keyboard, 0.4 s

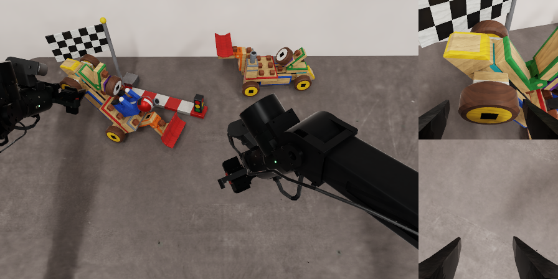R 78 558 320, -24 91 35, 89 6 46, 49. L -338 566 549, 32 51 80, 94 -6 -33, 68. Camera 714, 0 81 58, 100 0 0

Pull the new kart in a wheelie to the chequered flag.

R> x1 L> a3 r8 s11
